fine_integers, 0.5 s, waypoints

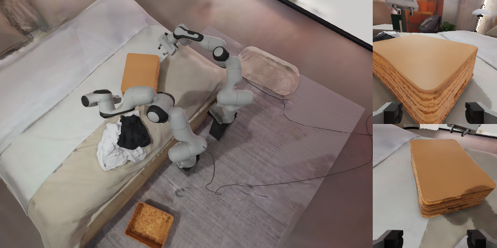R -697 -309 738, -21 59 -78, 93 38 3, 64. L -779 279 644, -20 -86 -47, -98 19 7, 63. Camera 184 -469 2010, -24 26 -94, 74 67 0
-69680,-30913,73792,-14093,-21178,-5361,6417,-77887,27941,64386,14046,-16322,7640,6340

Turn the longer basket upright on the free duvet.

-74779,-28463,66025,-13767,-18779,-8062,6617,-77887,27942,64368,14105,-16252,7588,6547
